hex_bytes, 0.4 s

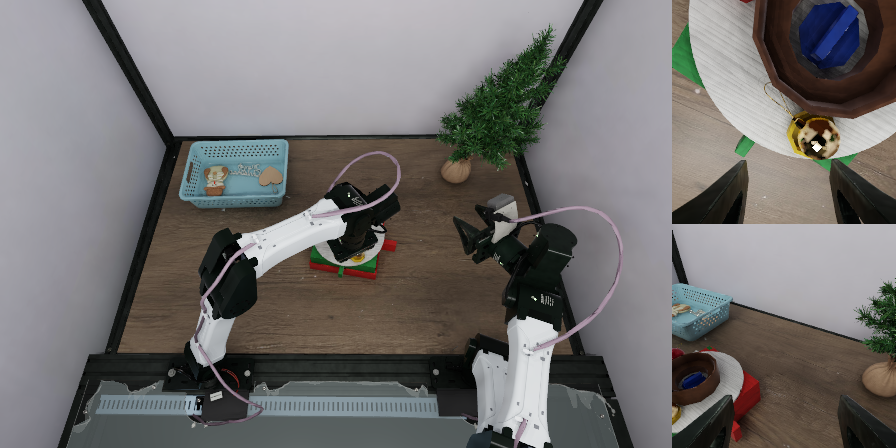R 260 673 429, -47 19 86, 88 -1 48, 56. L 15 817 430, -2 98 22, 90 -8 43, 43. Camera 952, -2 85 52, 100 2 0

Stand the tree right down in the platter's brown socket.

9A49C285C66C8F486A66B8247A37916937C5951877
